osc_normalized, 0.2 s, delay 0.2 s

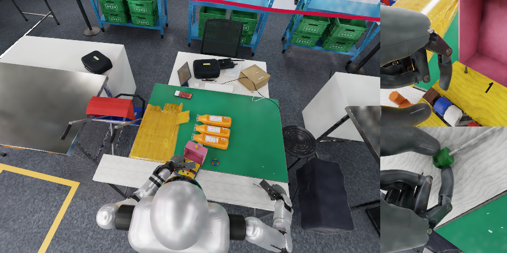R 299 -581 9, 21 21 -95, 92 -37 12, 16, tips 21 109 110, 9 127 137, -4 97 79, -24 102 82, -45 98 76. L 400 33 84, 8 -35 -93, -90 37 -21, 22, tips 3 -106 115, -4 -127 140, -11 -95 78, -31 -98 78, -52 -94 71. Camera -85 -23 1341, 54 2 -84, 8 -100 3

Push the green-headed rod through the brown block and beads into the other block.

[-0.002, -0.003, 0.056, 0.000, 0.000, 0.000, 1.00, 0.000, 0.000, 0.000, 0.000, 0.000, 0.000, 0.000, 0.000, 0.000, 0.000, 0.000, 0.000, 0.000, 0.000, 0.000, 0.000, 0.000, 0.000, 0.000, 0.000, 0.000, 0.52, 0.000, 0.000, 0.000, 0.000, 0.000, 0.000, 0.000, 0.000, 0.000, 0.000, 0.000, 0.000, 0.000, 0.000, 0.000]
